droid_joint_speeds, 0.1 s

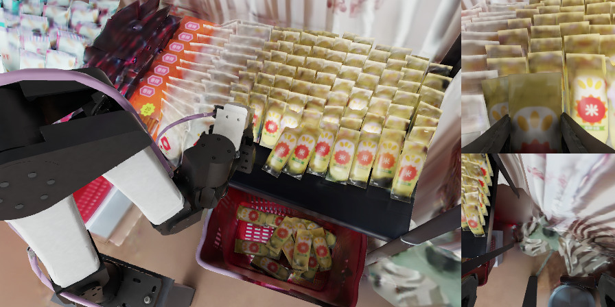R joints -12 74 90 -80 -6 -11, 270 -350 774, 45 1 -89, 1 -100 -1, 90. L joints -36 114 20 70 -32 -10, 350 165 517, 94 -3 -34, -5 -100 -5, 34. Camera 62 17 1022, 39 27 -88, 30 -94 -15

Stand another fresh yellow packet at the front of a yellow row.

[0.00, 0.00, 0.00, 0.00, 0.00, 0.00, 0.00, 0.00, 0.00, -0.02, -0.02, 0.01, -0.04, 0.64]
